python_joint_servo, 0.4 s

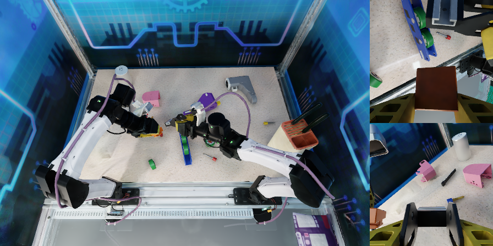R joints 48 73 38 21 -10 22, 255 19 228, 51 83 -23, 72 -56 -40, 40. L joints -21 75 75 -75 37 -19, 198 122 239, -1 -63 -78, -11 -77 63, 34. Camera -164 -8 951, 49 1 -87, 0 -100 -2
right.servo_j([0.831, 1.267, 0.668, 0.365, -0.171, 0.386])
right.gripper.move(0.040)
left.servo_j([-0.358, 1.301, 1.313, -1.316, 0.647, -0.332])
left.gripper.move(0.034)

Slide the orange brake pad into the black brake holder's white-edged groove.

right.servo_j([0.830, 1.261, 0.681, 0.355, -0.176, 0.386])
right.gripper.move(0.027)
left.servo_j([-0.362, 1.334, 1.324, -1.191, 0.643, -0.330])
left.gripper.move(0.022)
